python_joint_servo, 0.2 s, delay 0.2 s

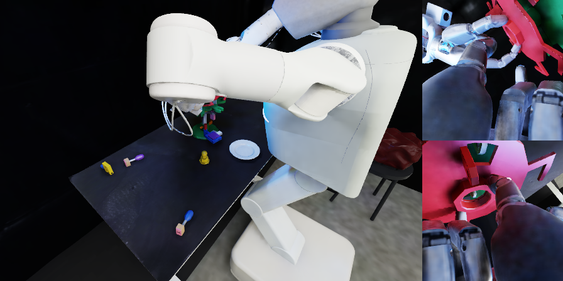R joints 129 -18 -49 95 -38 -8 -20, 507 2 232, -1 25 -97, -100 -2 1, 50, tips -52 -65 203, -51 -128 203, -26 -75 100, -5 -78 93, 13 -85 83. L joints 126 -56 -53 111 -25 -22 2, 473 98 269, 8 -85 -53, 95 22 -22, 43, tips -47 70 198, -46 122 199, -25 77 99, -4 79 94, 15 84 84. Camera -80 660 622, 51 -60 -62, -77 -64 0
right.servo_j([2.251, -0.323, -0.848, 1.656, -0.672, -0.138, -0.352])
right.gripper.move(0.050)
right.move_thumb(-0.052, -0.065, 0.203)
right.move_index(-0.051, -0.128, 0.203)
right.move_middle(-0.026, -0.075, 0.100)
right.move_ring(-0.005, -0.078, 0.093)
right.move_little(0.013, -0.085, 0.083)
left.servo_j([2.199, -0.974, -0.919, 1.941, -0.444, -0.381, 0.038])
left.gripper.move(0.043)
left.move_thumb(-0.047, 0.070, 0.198)
left.move_index(-0.046, 0.122, 0.199)
left.move_middle(-0.025, 0.077, 0.099)
left.move_ring(-0.004, 0.079, 0.094)
left.move_little(0.015, 0.084, 0.084)

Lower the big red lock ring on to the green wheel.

right.servo_j([2.260, -0.297, -0.881, 1.655, -0.650, -0.167, -0.331])
right.gripper.move(0.002)
right.move_index(-0.051, -0.129, 0.203)
right.move_middle(-0.026, -0.076, 0.100)
left.gripper.move(0.045)
left.move_thumb(-0.047, 0.071, 0.198)
left.move_index(-0.046, 0.121, 0.199)
